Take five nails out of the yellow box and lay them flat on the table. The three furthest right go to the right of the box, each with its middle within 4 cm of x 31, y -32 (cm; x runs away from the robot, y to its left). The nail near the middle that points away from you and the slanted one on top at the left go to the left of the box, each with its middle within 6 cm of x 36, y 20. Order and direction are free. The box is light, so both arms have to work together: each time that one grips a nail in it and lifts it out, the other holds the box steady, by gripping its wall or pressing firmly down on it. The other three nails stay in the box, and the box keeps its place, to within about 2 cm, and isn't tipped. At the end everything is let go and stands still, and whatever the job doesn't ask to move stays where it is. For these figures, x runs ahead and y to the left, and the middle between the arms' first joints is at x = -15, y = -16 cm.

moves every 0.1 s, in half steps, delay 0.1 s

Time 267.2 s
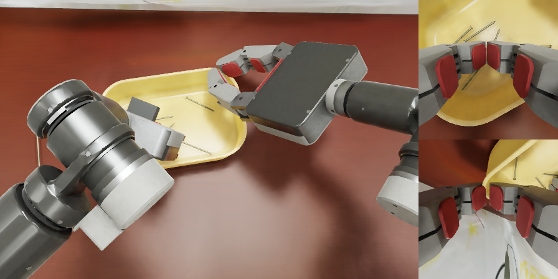C574 R510678332446571544437500422009e606606240 L482691306509597523592500460009e442607233

L498500496498494500500
L498500496498494500500
L498500498
Le492496503
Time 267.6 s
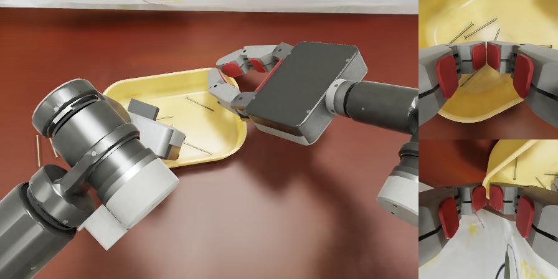C574 R510678332446571544437500422009e606606240 L481691305508597522593500464009e442606233

hold
hold
hold
hold
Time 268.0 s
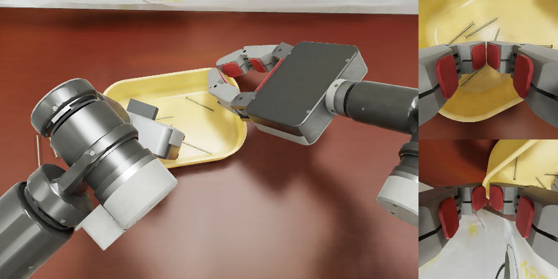C574 R510678332446571544437500422009e606606240 L481691305508597522593500464009e442606233

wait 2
L504500498
L506500498
L506500500
L504496500
L500494500
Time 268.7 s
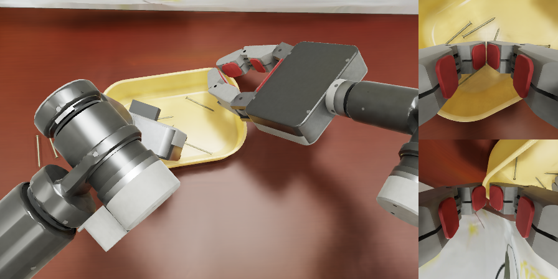C574 R510678332446571544437500422009e606606240 L482691305508597521593500464009e442606233

L500492502
L500492500
L498494500498510500500
L496498500496520498500
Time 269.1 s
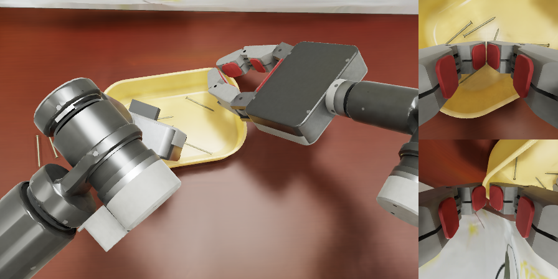C574 R510678332446571544437500422009e606606240 L482690304508598520593500462009e442605234

L494498502496522498500
L494496502498522500500
L498496500498512500500
L498498500498512498500e493478509
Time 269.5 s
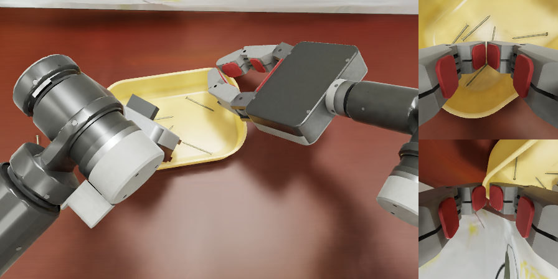C574 R510678332446571544437500422009e606606240 L481689304512598516586498448009e441601236

L496498500498520498500e493470511
L494498502498512500500
L496498502
hold
